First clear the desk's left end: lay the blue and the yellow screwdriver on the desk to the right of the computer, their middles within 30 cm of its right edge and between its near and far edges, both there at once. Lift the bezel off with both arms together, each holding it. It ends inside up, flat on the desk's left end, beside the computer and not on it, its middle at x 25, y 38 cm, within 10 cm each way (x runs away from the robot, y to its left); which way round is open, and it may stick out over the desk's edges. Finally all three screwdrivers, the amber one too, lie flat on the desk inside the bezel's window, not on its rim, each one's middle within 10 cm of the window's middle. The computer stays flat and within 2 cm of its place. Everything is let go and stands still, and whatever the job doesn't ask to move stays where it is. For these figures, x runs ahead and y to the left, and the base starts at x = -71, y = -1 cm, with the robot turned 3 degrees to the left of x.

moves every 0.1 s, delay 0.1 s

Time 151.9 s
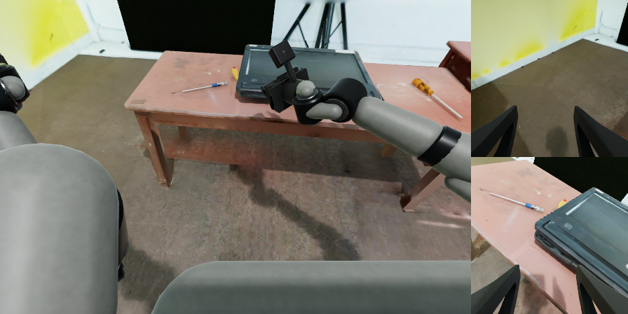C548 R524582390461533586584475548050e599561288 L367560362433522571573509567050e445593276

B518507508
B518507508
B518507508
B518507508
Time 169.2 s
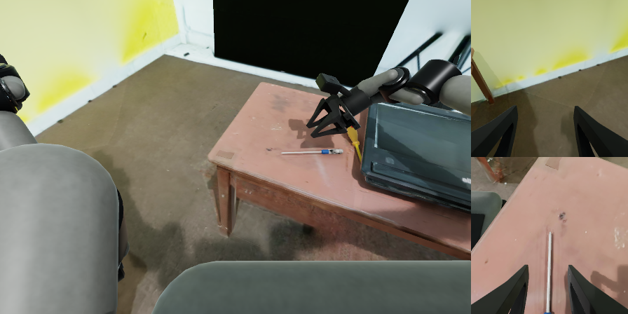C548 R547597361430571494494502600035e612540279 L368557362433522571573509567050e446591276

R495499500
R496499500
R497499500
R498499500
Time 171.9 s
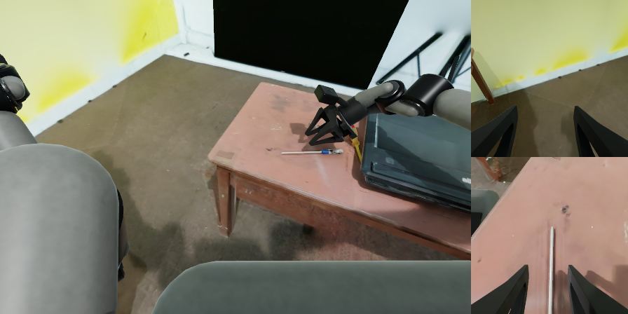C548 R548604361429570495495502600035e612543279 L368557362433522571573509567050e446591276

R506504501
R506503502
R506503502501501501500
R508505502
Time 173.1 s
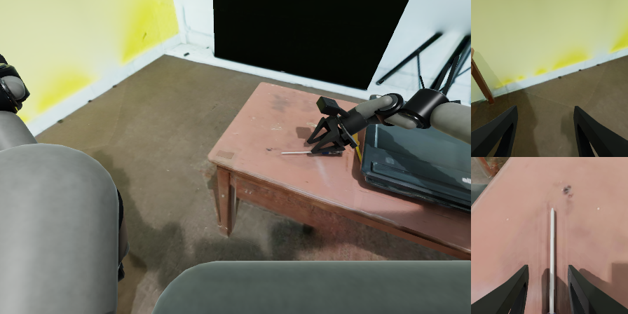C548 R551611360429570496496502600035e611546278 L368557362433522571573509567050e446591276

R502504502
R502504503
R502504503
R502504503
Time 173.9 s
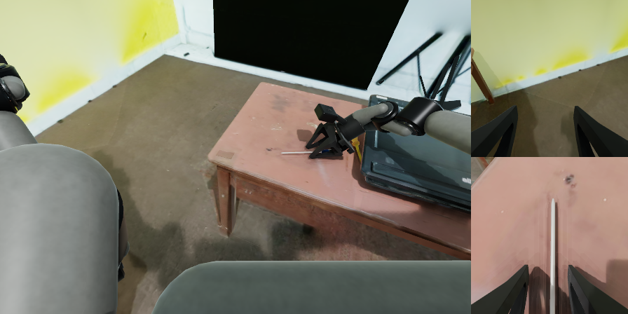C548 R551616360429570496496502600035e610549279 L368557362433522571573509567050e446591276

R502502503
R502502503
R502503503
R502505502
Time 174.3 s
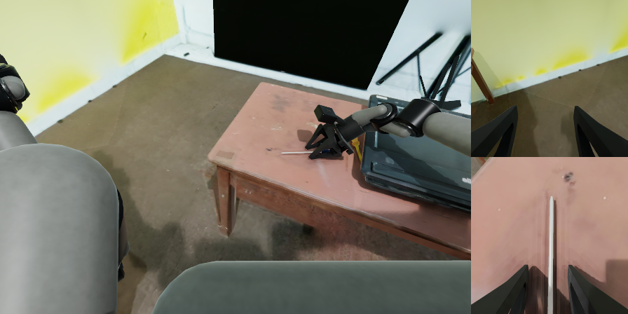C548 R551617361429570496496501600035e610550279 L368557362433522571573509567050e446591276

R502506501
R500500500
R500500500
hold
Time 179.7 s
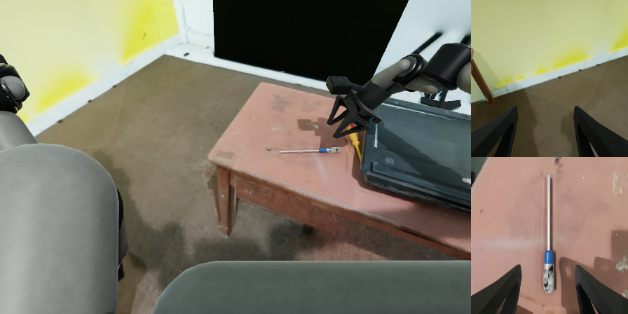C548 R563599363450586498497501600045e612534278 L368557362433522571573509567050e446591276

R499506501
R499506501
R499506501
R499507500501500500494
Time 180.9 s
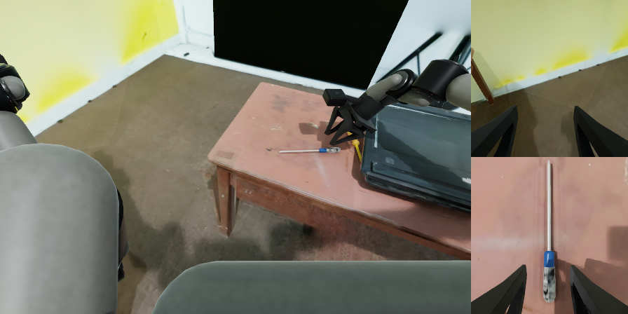C548 R563606363450587498498501600039e612537278 L368557362433522571573509567050e446591276

R499506500
R498507500
R499507500
R499507500
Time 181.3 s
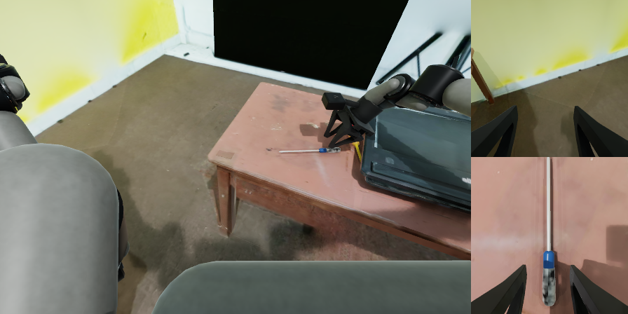C548 R563609363450587498498501600039e612539279 L368557362433522571573509567050e446591276

R499507501
R499506501
R498506501
R499506501
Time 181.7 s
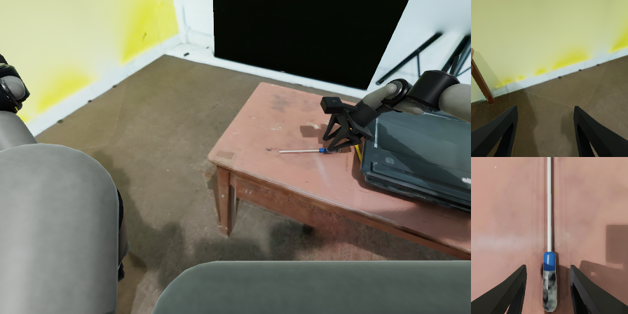C548 R563611363450587498498501600039e611540279 L368557362433522571573509567050e446591276

R499506501
R499506501
R498506501
R498506500
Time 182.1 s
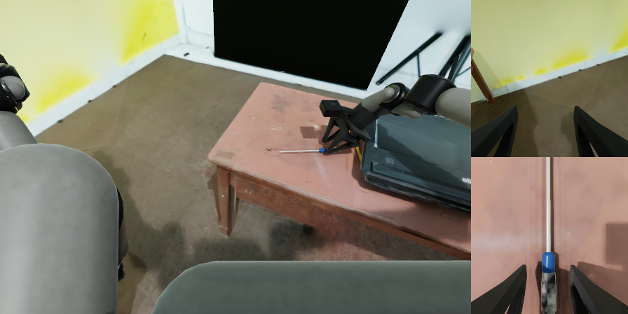C548 R563614363450587498498501600039e611541279 L368557362433522571573509567050e446591276

R499506500
R499505500
R499505501
R498504501
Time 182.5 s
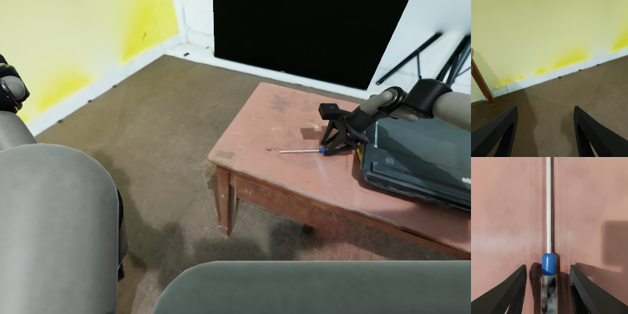C548 R563616363450587498498501600039e611542280 L368557362433522571573509567050e446591276

R499504501
R499504501
R499505501
R499504501
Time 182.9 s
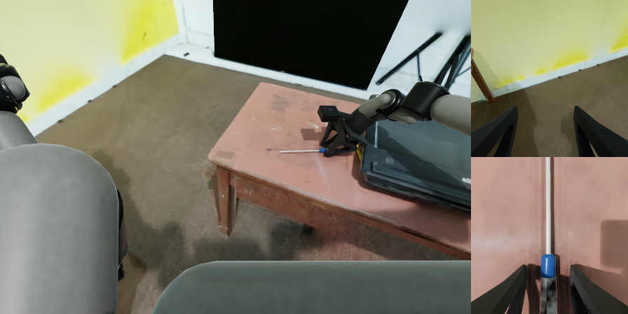C548 R563617363450587498497501600038e611543280 L368557362433522571573509567050e446591276

R500500500
hold
hold
hold
R500500500500500500462
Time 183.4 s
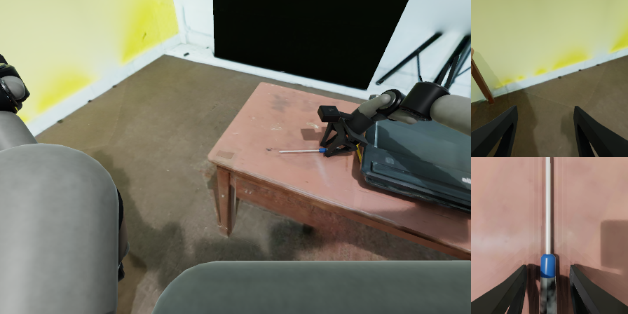C548 R563617363450587498497501600038e611543280 L368557362433522571573509567050e446591276

R500500500500500500462
R500500500500500500477
R499500500500500500488
R499500500500500500488
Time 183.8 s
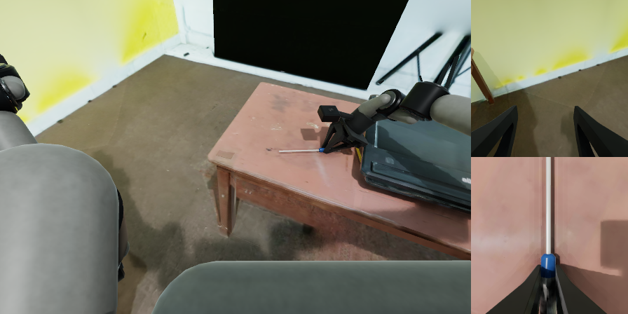C548 R563617363450587498497501600013e611543280 L368557362433522571573509567050e446591276

R499500500500500501488
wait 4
R500490500
R500480500501500501490
R499465500
R501454501
R501451501
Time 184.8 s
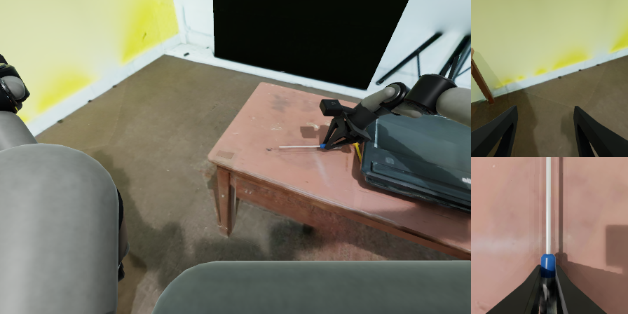C548 R562610363449586497497501600013e611540279 L368557362433522571573509567050e446591276

R502453501
R501458501
R501462502
R500473501
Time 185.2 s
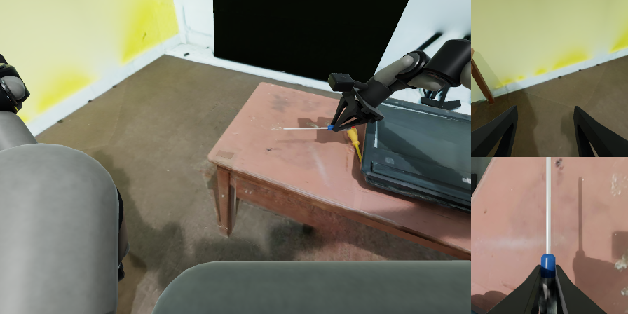C548 R563595363449586497497501600013e612532277 L368557362433522571573509567050e446591276

R500480501
R499488499
R500492500
R500494500
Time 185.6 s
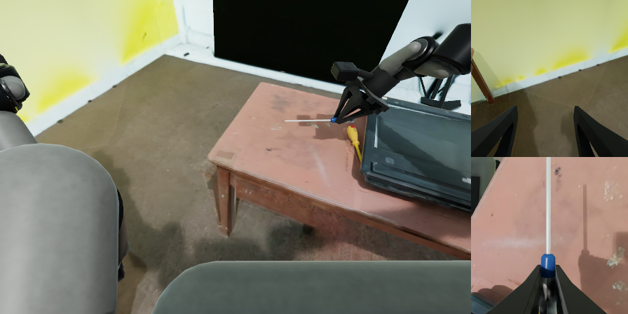C548 R563590363449586498497501600013e613530277 L368557362433522571573509567050e446591276

R500494500
R500494500
R500494500
R499494500
R500495501
R500497501
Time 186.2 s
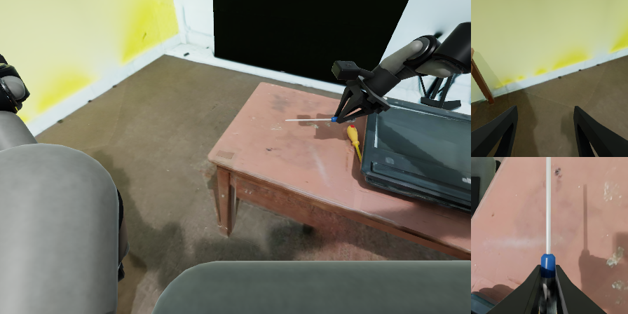C548 R563589363449586498497501600013e613529276 L368557362433522571573509567050e446591276

R500497501
R500498500
R500497500
R500497500
R500497500
R499498500
R499498501
R500498501
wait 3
R501499502e500500500
R506498505501503500490e501501500
R513498509501505500490e502504499
R522500513501508499490e503507499
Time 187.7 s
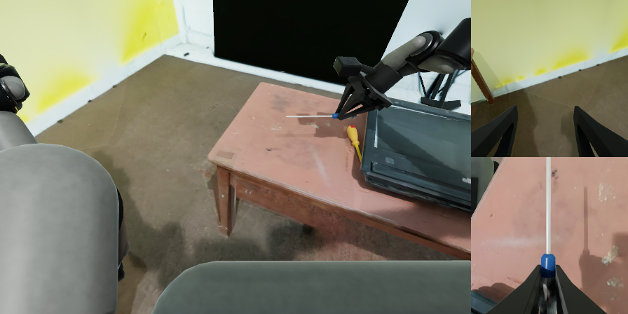C548 R564587365449586500499499600013e613530276 L368557362433522571573509567050e446591276

R530504514500511498490e503510499
R541505517500514498490e504512498
R548505517500516498490e505514497
R555506515500519498490e505515496
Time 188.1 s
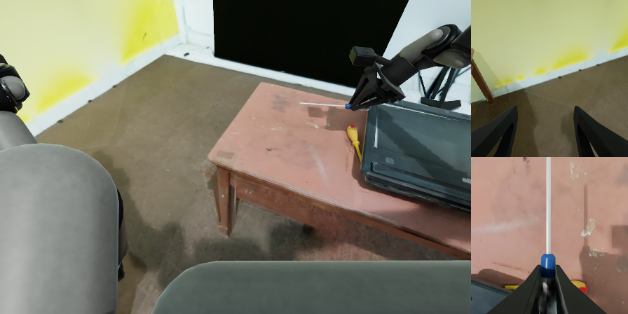C548 R578585373451586512517496598013e615534276 L368557362433522571573509567050e446591276

R562508512499521498490e506517494
R570510508499522498490e505518493
R575511502498524499490e506519492
R579513494497526499490e506520490
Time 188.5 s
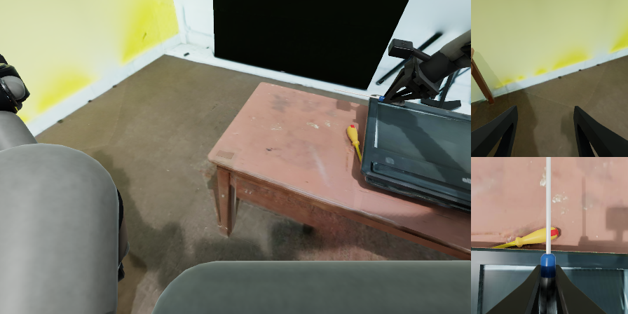C548 R601585378457587526543494590013e616540274 L368557362433522571573509567050e446591276

R583514486497527499490e506520488
R584515477497528500490e506520486
R586516468497529500490e505520484
R585516459496529500490e504519483
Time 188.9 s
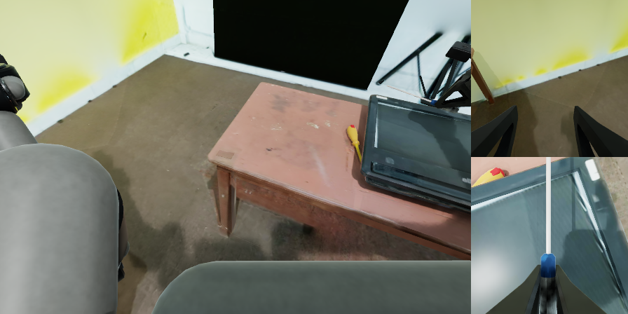C548 R636586373470587540574495567013e618548269 L368557362433522571573509567050e446591276

R582516451496530501490e503518482
R577514444497530501490e503517481
R572513438497529501490e502516480
R566512433497528501490e501514480
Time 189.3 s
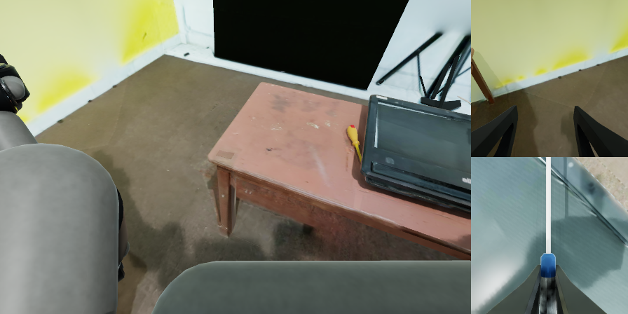C548 R670588354488587548595497530013e620555262 L368557362433522571573509567050e446591276

R559510431497527501490e501512479
R552506430498526501490e500510480
R545504430498525500490e500510480
R538503432498523500490e499508481
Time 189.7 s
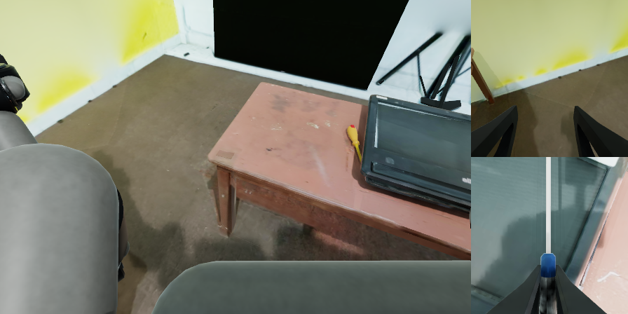C548 R696588323508587549599498487013e620560253 L368557362433522571573509567050e446591276

R531502436499521501490e499507482
R525500442500519501490e499505484
R520499448500516500490e499504485
R516499456499513500490e499503487
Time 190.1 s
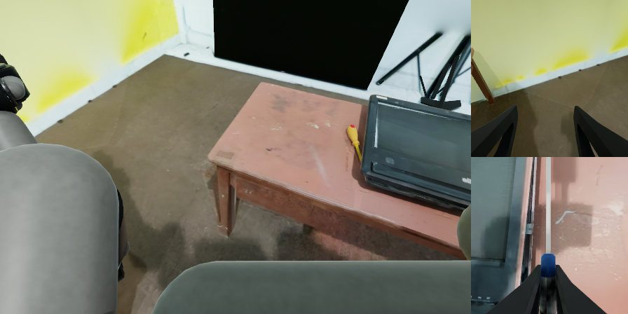C548 R706587302519586547593500463013e620563247 L368557362433522571573509567050e446591276

R512500463499511500490e499501490
R508499473499508500490e499501493
R505500483499505500490e499500496
R502501492e500500498
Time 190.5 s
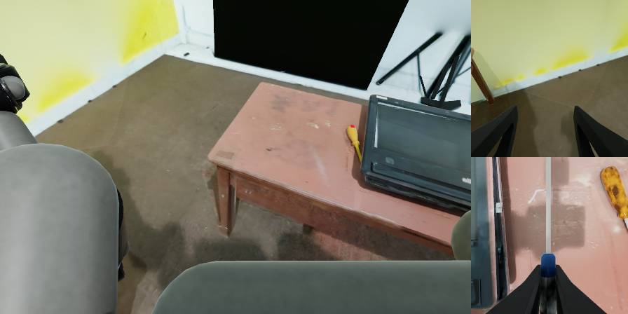C548 R710586290525586545587500451013e619564243 L368557362433522571573509567050e446591276

R501501496
R501501497
R501501497
R501501497
R501501497
R501500497
R501500498
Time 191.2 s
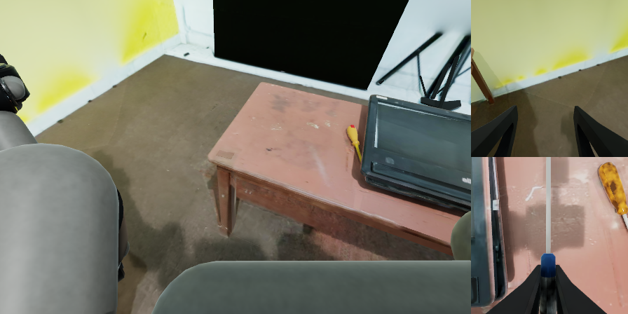C548 R711586289525586544587500450013e619564243 L368557362433522571573509567050e446591276

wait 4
R501512499
R501525499
R499536500
R497542502
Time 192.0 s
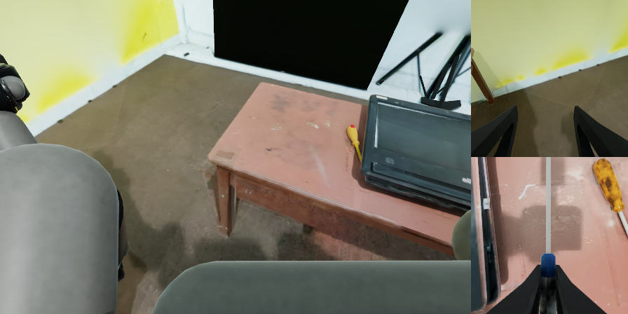C548 R712593287527586543586498449013e618566243 L368557362433522571573509567050e446591276

R497532503
R498526504
R499528503
R497529503
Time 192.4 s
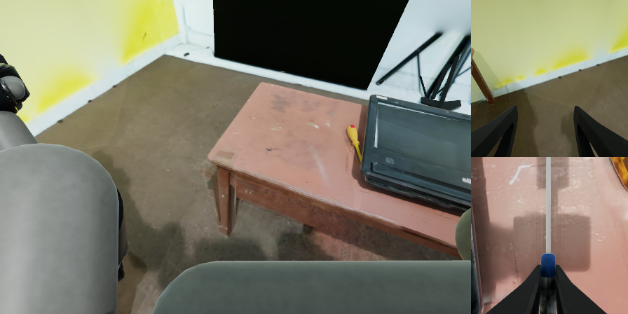C548 R712604288527586543586498449013e616572244 L368557362433522571573509567050e446591276

R497527502
R498518503
R498513504
R499511504
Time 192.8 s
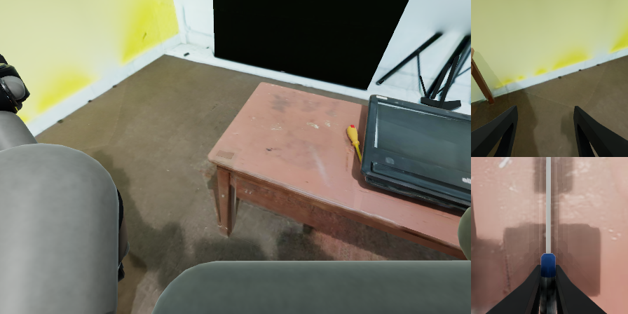C548 R712612287527586543586499449013e614574245 L368557362433522571573509567050e446591276

R498510504
R498508504
R498506504
R498504504500499500518
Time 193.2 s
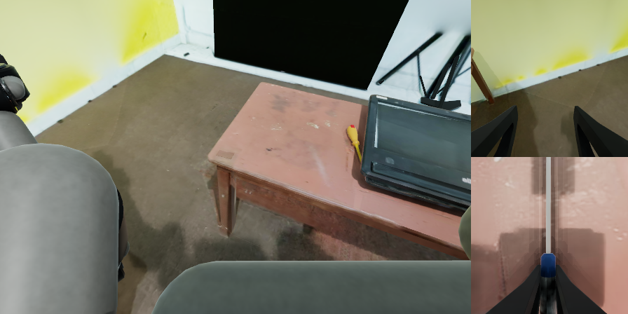C548 R712615287527587543586499449013e614575245 L368557362433522571573509567050e446591276

R498503503500499500518
R498502503501499500516
R499502503
R499502503
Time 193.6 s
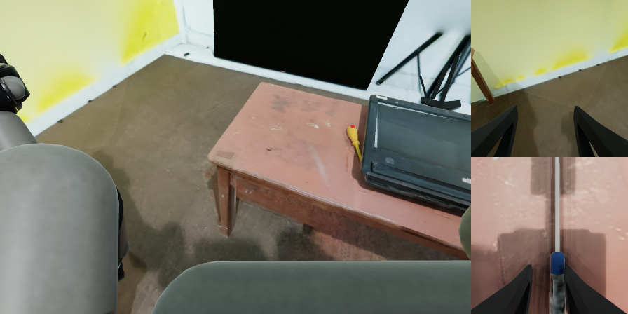C548 R711615287526587542586499449029e614575245 L368557362433522571573509567050e446591276

R499501503
R499501503
R498491503
R499481503
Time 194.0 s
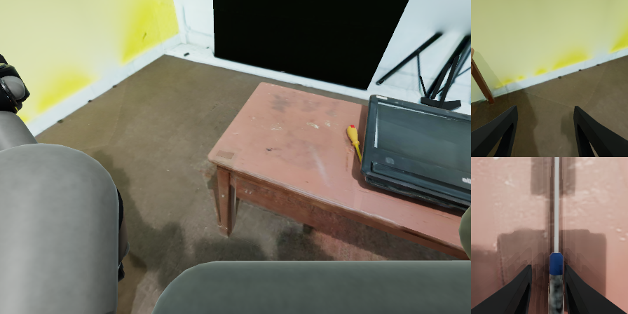C548 R711615287526587543586499449029e614575245 L368557362433522571573509567050e446591276

R499468503
R501455504
R501451503
R501455502
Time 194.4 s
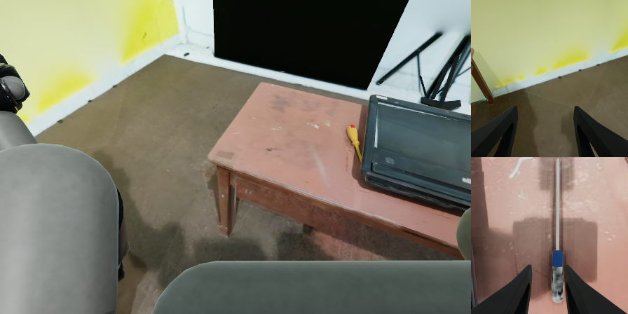C548 R711601288525586544586501449029e616570244 L368557362433522571573509567050e446591276

R500463501
R500467502
R500477501
R500485501e505488494
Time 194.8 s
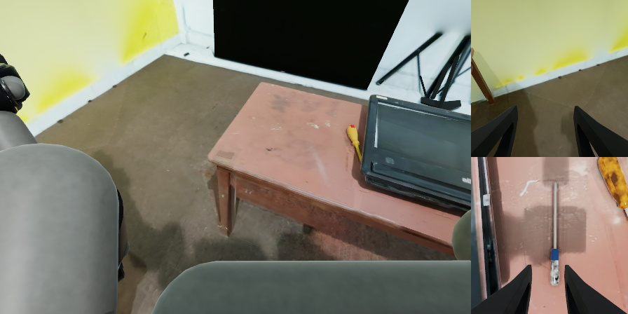C548 R711588288526586544586500449029e619565243 L368557362433522571573509567050e446591276

R499493500e503492494
hold
hold
hold
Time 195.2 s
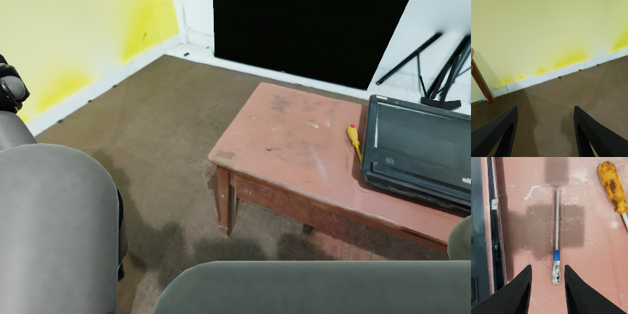C548 R711587289525586544587500450029e620563242 L368557362433522571573509567050e446591276

hold
R501502500499501499500e500500501
R503508499497503498500e498505504
R505517501496506496500e495512509
R503526509495508494500e491519515
R498528520494508492500e487524522
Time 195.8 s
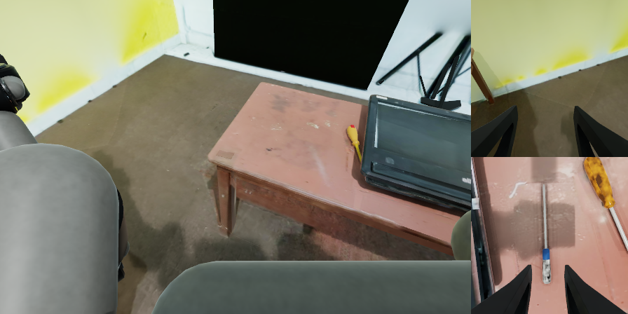C548 R714592287535587535581490442029e618567246 L368557362433522571573509567050e446591276

R491521538495506489500e483525532
R484508559497505487500e479522543
R474492578499503485500e474516553
R464467592502501482500e470509560
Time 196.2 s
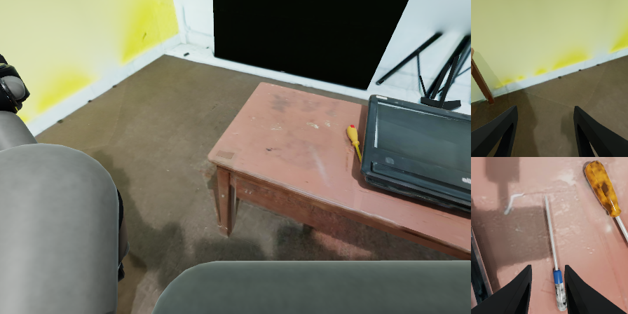C548 R709596305555581522571469437029e610574261 L368557362433522571573509567050e446591276

R455441599506501480500e466500563
R447420596509501479500e463490563
R441405585511501479500e462482559
R439401567513501481500e463478550
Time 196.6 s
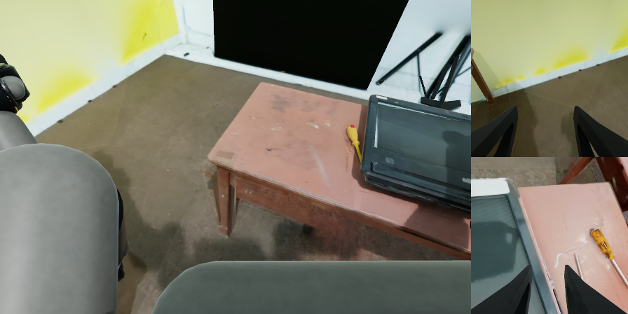C548 R692572337575561524559454433029e599574281 L368557362432522571573509567050e446591276

R443410547514502485500e466478540
R454428530512502489500e473480529
R471456517507500494500e483487517
R487483507503499498500e492494507
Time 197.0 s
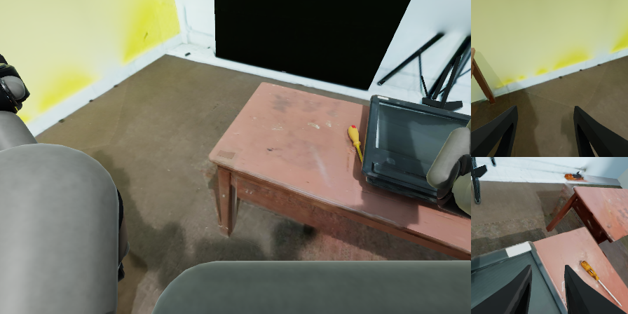C548 R672537354587539530546454424029e587567296 L368557362432522570573509567050e446591276

R495498504
R496500504
R497499503
R497499503
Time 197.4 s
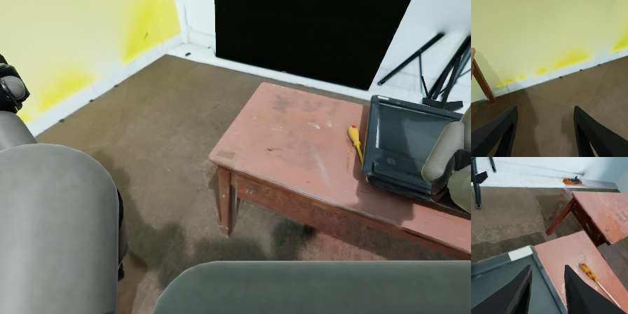C548 R671537354587539530546455424029e585566298 L368557362433522571573509567050e446591276

R497499503
R497498503
R498498503
R498499503
R498498503
R497499502
R498499502
R498498502
R498498503
R498498503
R498498503
R498499502
R498499502
R498498503
R498498503
R498498502
R498499502
R498499503
R498498503
R498498503
R498498503
R498503502500500502500e496498503
R498516503500502506500e488495508
R495534505500505513500e478491514
R485554511497505519500e467485519
R466567523495502523500e458480522
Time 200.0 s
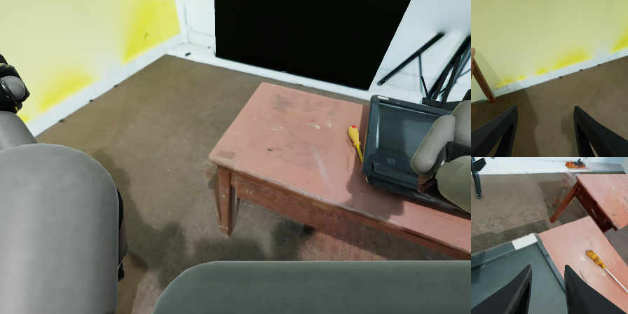C548 R670551354582553523547461421029e577562302 L368557362433522571573509567050e446591276

R443575533492499525500e451475521
R418575543490493526500e447471518
R396568548489488525500e444468514
R381555547489484521500e445467508
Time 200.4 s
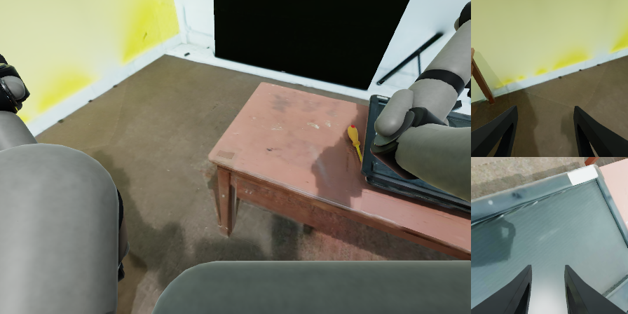C548 R642584366555582514563470428029e559553308 L368557362433522571573509567050e446591276

R376540541489481517500e448468503
R384526532491481513500e456471499
R407514522494484509500e467477497
R443504513497490504500e481486497
